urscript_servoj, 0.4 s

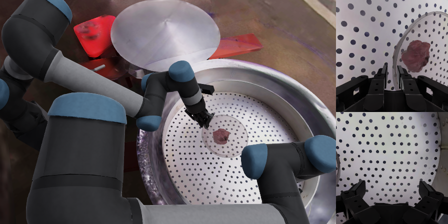R joints -217 -69 93 -114 -90 -29, 567 -566 150, -1 0 -100, -13 -99 0, 84. L joints -231 -47 81 -150 -101 -68, 581 -266 75, 12 -44 -89, 23 -86 46, 16. Camera 228 -459 864, 31 37 -88, 77 -64 0
servoj([-3.7876, -1.2030, 1.6310, -1.9984, -1.5759, -0.5107]) # right
rq_move(2) # right
servoj([-4.0255, -0.8161, 1.4141, -2.6112, -1.7599, -1.1923]) # left
rq_move(206) # left

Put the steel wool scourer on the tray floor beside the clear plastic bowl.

rq_move(1) # right
servoj([-4.0202, -0.8537, 1.4318, -2.5899, -1.7622, -1.1874]) # left
rq_move(175) # left
